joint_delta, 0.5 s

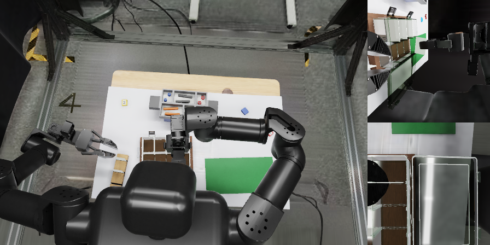R joints -78 -34 94 -120 12 -8 87, 263 -28 100, -14 -2 -99, -7 100 -1, 0. L joints -33 69 -77 -80 64 -44 -82, 264 226 106, -26 -96 -11, -96 26 6, 21. Camera 11 -47 1252, 32 0 -95, 5 -100 1

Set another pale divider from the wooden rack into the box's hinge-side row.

R472503525498488507479499 L638399561693606349421499
